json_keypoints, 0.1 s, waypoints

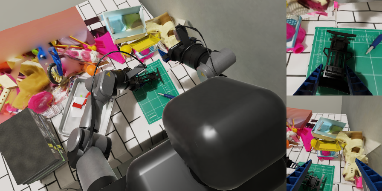R 440 -228 224, 80 9 -60, 11 -99 0, 101. L 417 -71 47, 0 -69 -73, -100 0 0, 51. Camera 97 95 1004, 24 -13 -96, -49 -87 0
{"right": {"points": [344.0, -239.1, 296.0, 432.8, -168.0, 224.4, 446.2, -288.2, 223.9]}, "left": {"points": [417.3, 11.8, 133.9, 381.7, -70.6, 46.8, 452.5, -70.5, 46.5]}}

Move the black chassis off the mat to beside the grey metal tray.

{"left": {"points": [387.3, 47.1, 152.5, 373.1, -35.4, 65.2, 402.3, -35.3, 65.3]}}
